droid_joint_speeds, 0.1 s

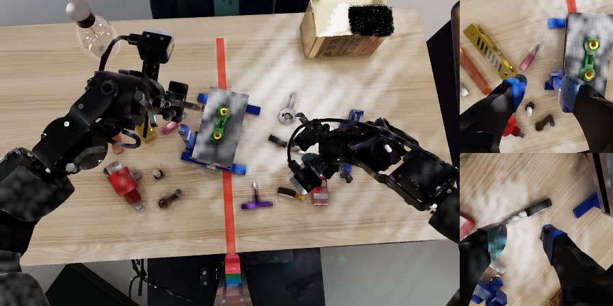R joints 51 54 -82 83 -33 38 19, 298 -155 100, 20 37 -91, 69 61 40, 32. L joints -63 -35 66 86 -64 30 72, 385 99 207, 38 -12 -92, -27 -96 1, 34. Camera 154 1 750, 22 -2 -98, -5 -100 1

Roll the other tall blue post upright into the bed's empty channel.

[-0.33, 0.08, 0.40, -0.01, -0.97, 0.02, 0.23, 0.66, 0.00, 0.00, 0.00, 0.00, 0.00, 0.00, 0.00, 0.64]
